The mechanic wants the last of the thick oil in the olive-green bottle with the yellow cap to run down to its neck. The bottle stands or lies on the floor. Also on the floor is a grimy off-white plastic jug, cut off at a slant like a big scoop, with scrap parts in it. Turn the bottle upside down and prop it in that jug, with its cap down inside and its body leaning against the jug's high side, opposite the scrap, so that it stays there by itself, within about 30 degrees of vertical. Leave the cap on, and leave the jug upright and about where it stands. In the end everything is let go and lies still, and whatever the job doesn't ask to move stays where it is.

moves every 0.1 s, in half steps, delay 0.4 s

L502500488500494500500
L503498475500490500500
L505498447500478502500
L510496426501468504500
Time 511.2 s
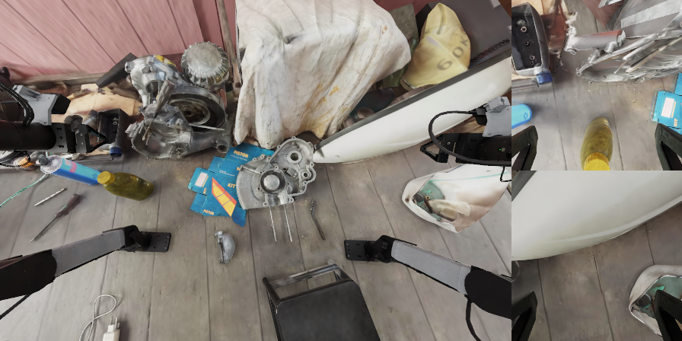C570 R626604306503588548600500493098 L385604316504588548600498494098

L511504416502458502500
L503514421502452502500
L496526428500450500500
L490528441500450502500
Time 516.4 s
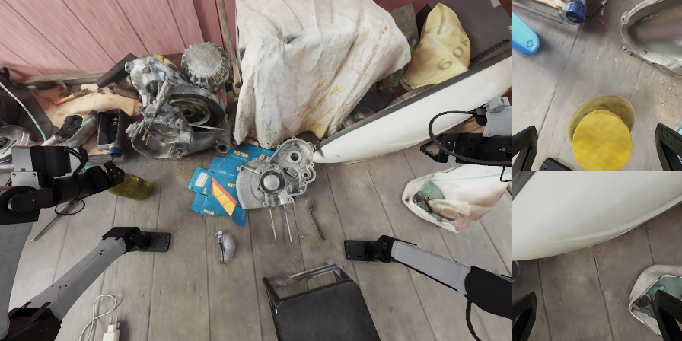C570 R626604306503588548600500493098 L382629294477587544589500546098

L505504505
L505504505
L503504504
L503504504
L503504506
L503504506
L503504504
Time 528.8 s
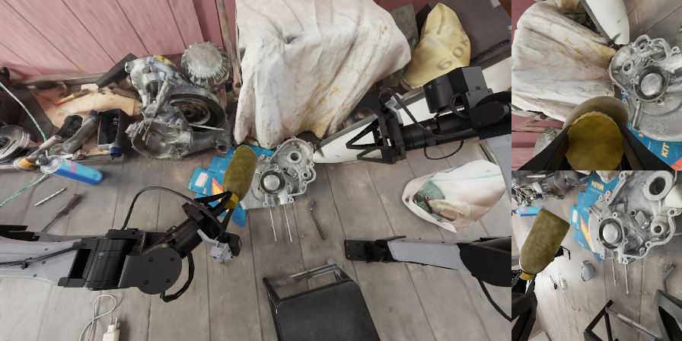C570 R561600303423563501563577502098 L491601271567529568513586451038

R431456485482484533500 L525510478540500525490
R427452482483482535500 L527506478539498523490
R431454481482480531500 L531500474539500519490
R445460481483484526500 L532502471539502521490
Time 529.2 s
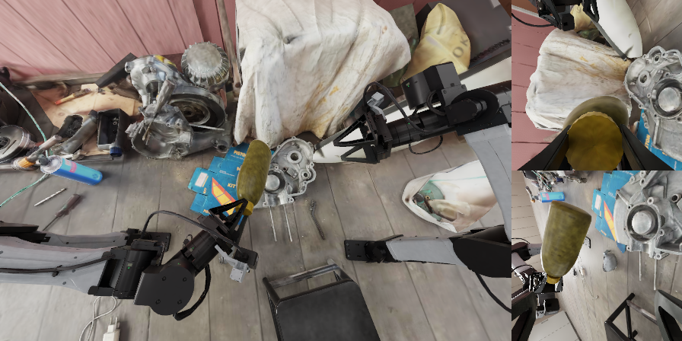C570 R551597301415552489552585497098 L499600266569519570507594467038

R468466488491490519500 L530498472537502521490
R482470488496494513500 L527498474533502520490
R489478491497494510500 L521496477526502517490
R491480493499494508500 L519490479522504513490
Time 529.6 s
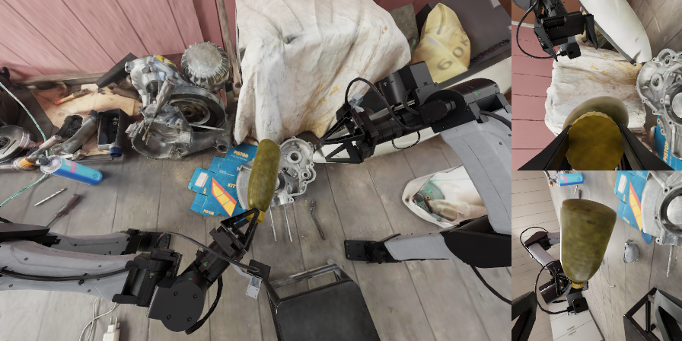C570 R541594300411540479542590493098 L505599262569510572504598482038

R491482493501496508500 L520484481519504509490
R491482493503496508500 L520480481517506506490
R491482493503496508500 L517482479517506506490
R492482489501496506500 L516484482515506506490
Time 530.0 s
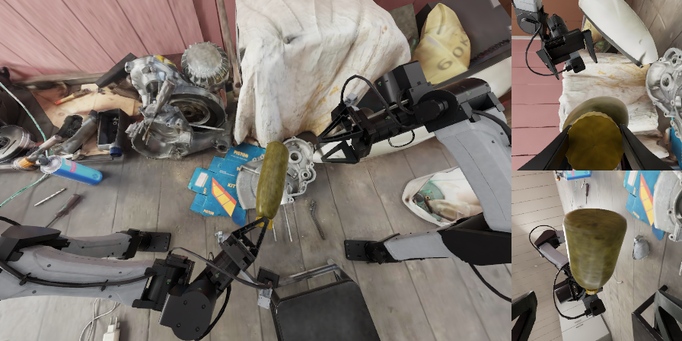C570 R540593299410537477540591491098 L509601259569507572497600494038

R492482489503496506500 L517486479515506506490
R493482491503494508500 L519486479513506504490
R493482491503496508500 L516486482510506503490
R493482491503496508500 L512486484508506503490
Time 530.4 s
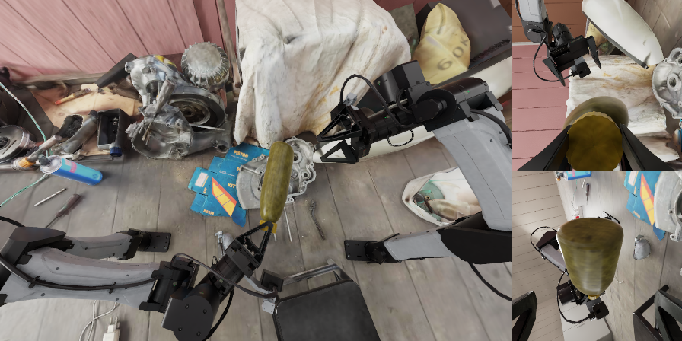C570 R540593300410537477540591491098 L511600257569503572496600500038

R493482491503496508500 L509486489508506503490
R494482489503494506500 L509484491506506501490
R494484489503494506500 L509486489506506501490
R493482491503494508500 L509486489506506499490
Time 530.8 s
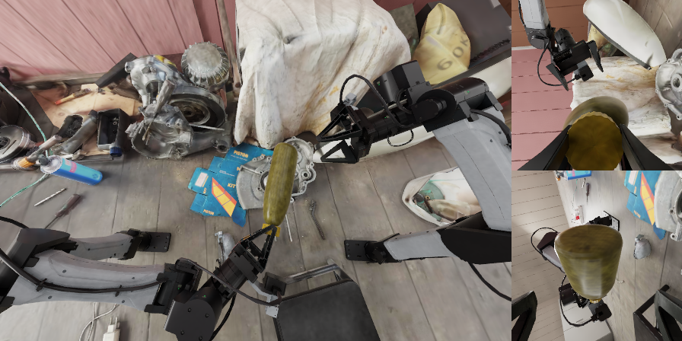C570 R540592300410537477540591491098 L512600255570502572494600503038

R493482493505496507500 L509486489504506501490
R493482493505496507500 L509488489504506501490
R493484493505496507500 L509490489504506501490
R493484493503496508500 L509488489504506501490
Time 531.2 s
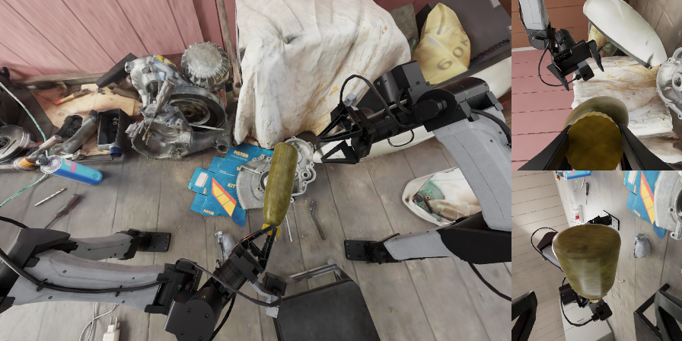C570 R540592299410537477540591490098 L512599256570501572495600503038

R493484491503496506500 L509488489504506501490
R495484491503496506500 L509488489504506501490
R495484491503496506500 L509490489504506501490
R493484491503496506500 L509490489504506501490
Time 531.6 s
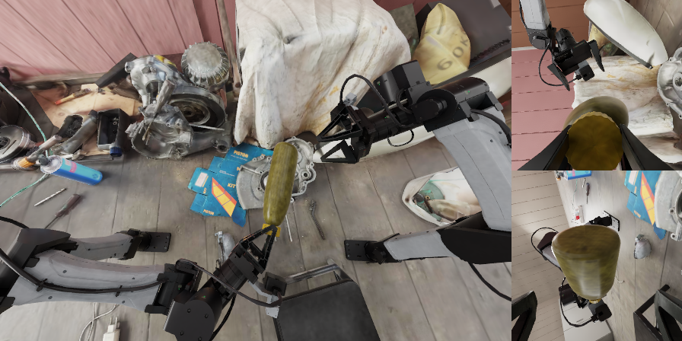C570 R540592299410537477540591491098 L512599256569501572494600504038

R493484491503496506500 L509490489504508501490
R485486492503494508500 L505496493502504500490
R477490493503492508500 L500502500500500500490
R461498493501488508500
R445506495497486508500
R434512493495486509500 L503502495
R434514487493488507500 L505500495
R440514478491492505500 L505500495
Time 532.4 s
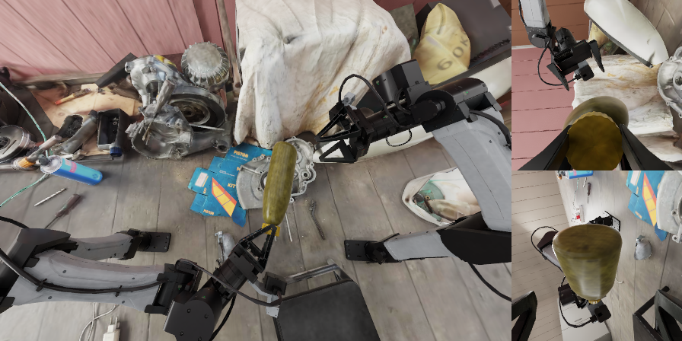C570 R537592299410536476539592493098 L511599256568501573495600503038

R448516477488496502500 L505500495
R469512478486498498500 L505500495
R477504477490500497500 L505500495
R477498481 L505500495
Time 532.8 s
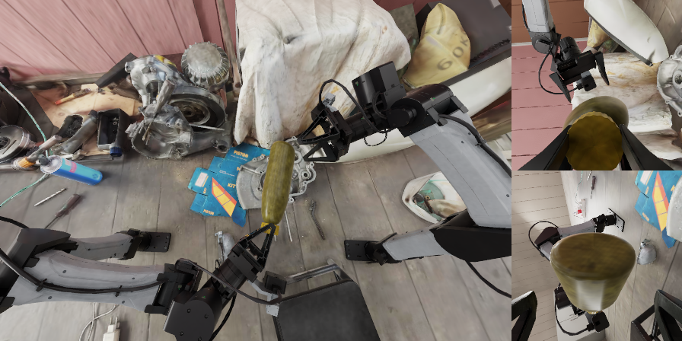C570 R527595300410533471535594499098 L511599256568501574495600502038

R479498479 L503500495
R483496476 L503500495
R485498478 L503500495
R485496480 L503500495
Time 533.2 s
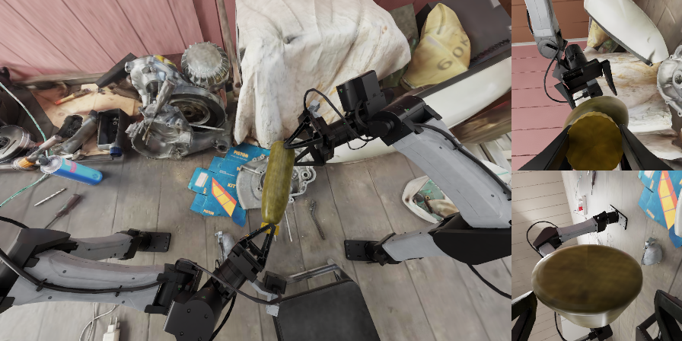C570 R521598298410532469535593494098 L511599256567501574495600502038

R487496480 L503500495
R487494482 L504500497
R489494481
R494492483
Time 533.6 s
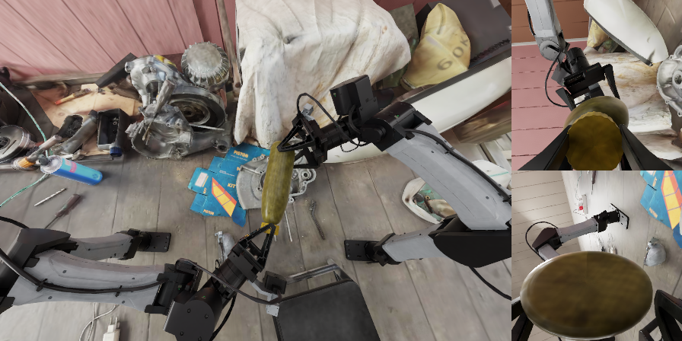C570 R518599297410532469535593493098 L511599256568501574495600502038

R498490484
R500488486
R500488488
R500488488
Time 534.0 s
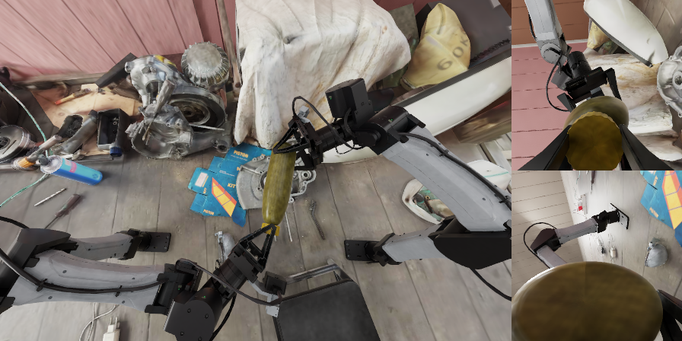C570 R516600296411532469536593492098 L512599256568501573495600503038

R500488488
R500488488
R500488488
R500488488
R501488492
R501492496
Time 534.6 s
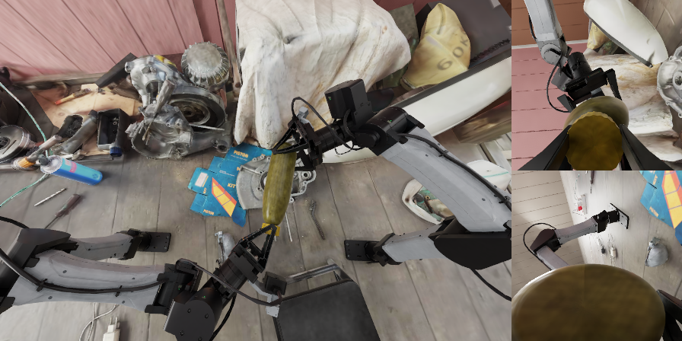C570 R516600296411532469536593492098 L512599256569501573494600504038

R502494498
R499494496
R502494498
R501494496
